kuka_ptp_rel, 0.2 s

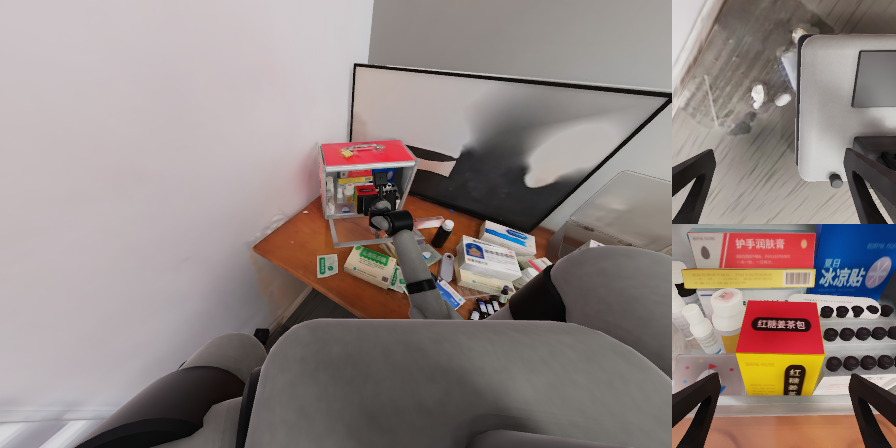R joints 7 0 -16 -117 -2 44 9, 628 -74 129, 92 9 -38, 11 -99 3, 89. L joints 59 58 13 -129 53 49 19, 140 290 -187, 9 0 -100, 0 -100 0, 89. Torso joints 582. Base. Camera 66 61 569, 70 0 -72, 1 -100 1

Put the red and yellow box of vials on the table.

R: PTP_REL {A1 1.68, A2 -3.35, A3 0.24, A4 1.20, A5 -2.58, A6 -0.77, A7 -1.05}
R: GRIP(90.0)
SET_base({forward 0.1, left 0.1, turn_left 0.05})
